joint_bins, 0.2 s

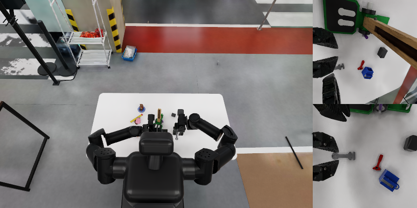R joints -52 -48 71 -97 -142 39 -75, 376 -179 42, 0 1 -100, -6 -100 -1, 21. L joints -44 35 -77 -101 107 17 33, 408 -81 46, 34 -61 -72, -25 -79 55, 21. Camera -189 -4 1384, 54 0 -84, 1 -100 1

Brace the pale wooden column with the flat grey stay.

130 129 129 129 136 127 134 61 128 128 128 128 128 128 128 60
